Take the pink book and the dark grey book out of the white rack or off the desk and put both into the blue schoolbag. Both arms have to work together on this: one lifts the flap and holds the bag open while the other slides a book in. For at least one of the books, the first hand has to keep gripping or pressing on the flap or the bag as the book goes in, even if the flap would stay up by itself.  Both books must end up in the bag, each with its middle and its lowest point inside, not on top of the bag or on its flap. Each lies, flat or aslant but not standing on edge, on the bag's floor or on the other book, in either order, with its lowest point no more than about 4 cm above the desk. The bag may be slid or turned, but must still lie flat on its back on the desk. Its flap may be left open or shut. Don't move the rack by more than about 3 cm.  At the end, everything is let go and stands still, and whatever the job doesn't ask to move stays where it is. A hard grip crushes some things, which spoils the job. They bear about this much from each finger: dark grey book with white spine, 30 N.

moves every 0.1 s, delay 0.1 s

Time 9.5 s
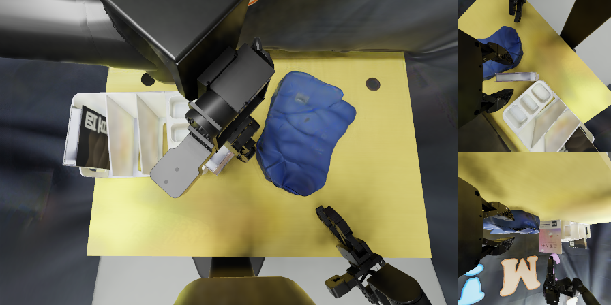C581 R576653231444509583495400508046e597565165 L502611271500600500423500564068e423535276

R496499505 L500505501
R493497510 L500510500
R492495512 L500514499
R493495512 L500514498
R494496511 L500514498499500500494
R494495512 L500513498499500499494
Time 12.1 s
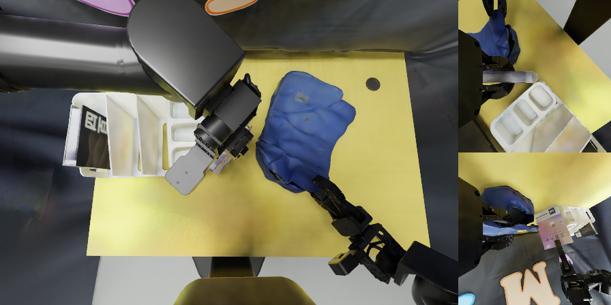C581 R564642252441525577510408538025e604556161 L502626271500600500423500564028e423542273

R501499501498500501488 L500484501500500500504
R501499501498500501489 L500484502
R501499501498500501490 L500484502
R502499501498500501492 L500484501
R502499501499500501494 L500488501
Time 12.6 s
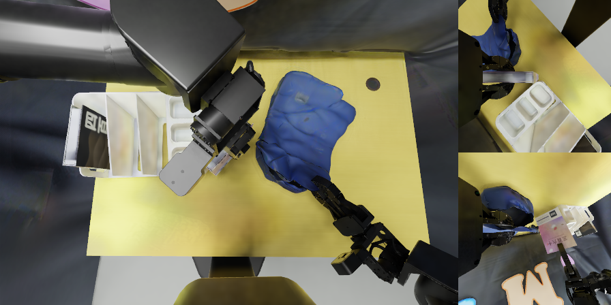C581 R564641253441527576512410541012e605555162 L501619270500600499423501564028e423539274

R502500501499500500493 L500488501
R501500500498500500495 L500486501
R502499501498499500495 L501484502
R502499500498499501504 L501484502
R501499500 L500485501
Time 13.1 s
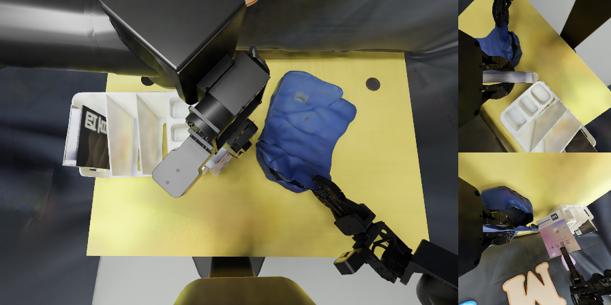C581 R564641253440528575513411543011e605554162 L501612271500600499423501564028e422536275

R501500500498500500500 L500486501
R501500500 L500487501
L501492501
R501499500499500500500 L500493501
L500492501
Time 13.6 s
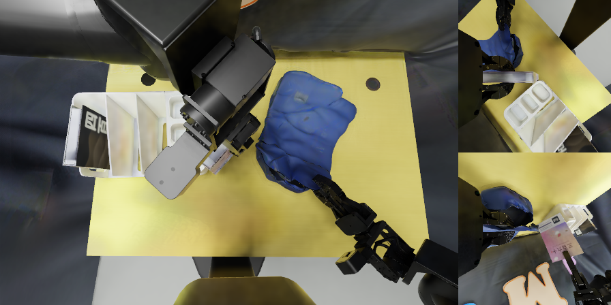C581 R564640253440529575514412545011e606554162 L501607270500600499423500564028e422533276

R501499500498500501500 L500490501
L500491501e500488503
R501499500 L500492501e500487503
L500493501
L501494500
